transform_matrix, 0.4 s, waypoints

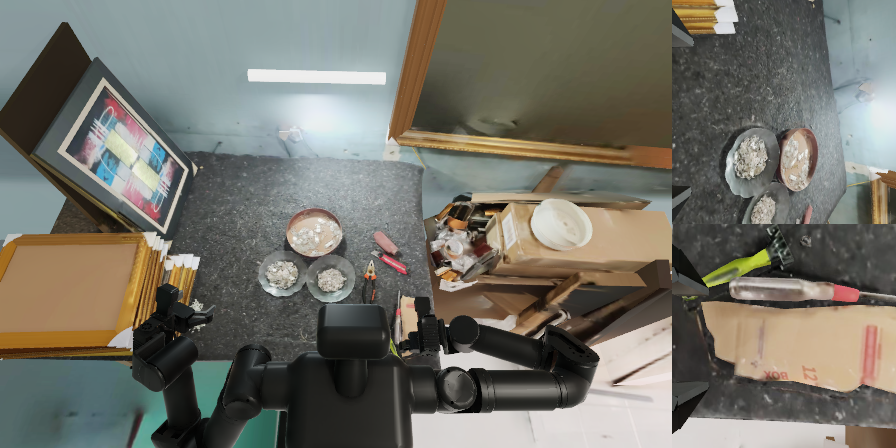R 167 -237 44, 0 0 -100, 1 -100 0, 74. L 255 437 227, 75 -31 -58, -37 -93 2, 107. Camera -115 41 1300, 52 0 -86, 3 -100 2
right matrix: 1.000 0.005 0.002 0.167 0.005 -1.000 -0.004 -0.237 0.002 0.004 -1.000 0.044; gripper: 0.074
left matrix: 0.548 -0.373 0.749 0.255 -0.206 -0.928 -0.312 0.437 0.811 0.017 -0.585 0.227; gripper: 0.107

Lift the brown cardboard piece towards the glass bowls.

right matrix: 1.000 0.005 0.001 0.166 0.005 -1.000 -0.002 -0.235 0.001 0.002 -1.000 0.007; gripper: 0.073
